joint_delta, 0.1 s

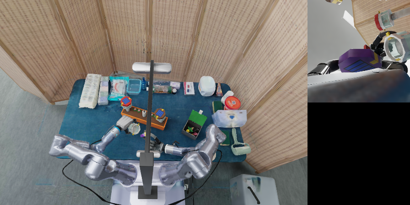R joints 47 -92 -7 -100 -97 46 155, 261 14 167, 67 53 52, 13 60 -79, 73, tips -16 85 133, -22 149 134, -28 82 85, -45 82 78, -63 85 72. L joints -25 -75 -17 -119 62 50 52, 334 123 123, -2 -44 -90, 88 -44 19, 68, tips -2 80 135, 12 142 149, 16 84 79, 34 89 74, 51 88 66. Camera -188 -7 1331, 52 -1 -85, 2 -100 3

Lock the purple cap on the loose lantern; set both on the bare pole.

R535532480477475497612454t500500500i500499500m500500500l500500500 L474493486513509462454454i500500500l500500500
